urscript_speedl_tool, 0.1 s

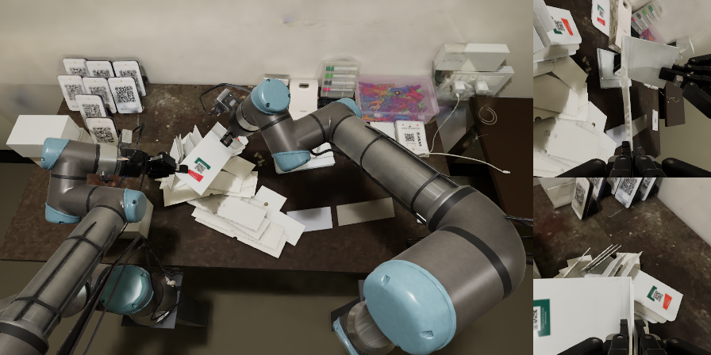R -116 776 543, -40 87 30, 56 -3 83, 9. L -242 784 430, 83 54 15, 55 -83 -1, 3. Camera 1055, -1 89 46, 100 1 0

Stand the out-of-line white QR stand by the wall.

speedl(in_tool([0.004, 0.003, -0.031, 0.00, 0.00, 0.00]), a=5) # right
rq_move(205) # right
speedl(in_tool([0.000, 0.000, 0.000, 0.00, 0.00, 0.00]), a=5) # left
rq_move(255) # left
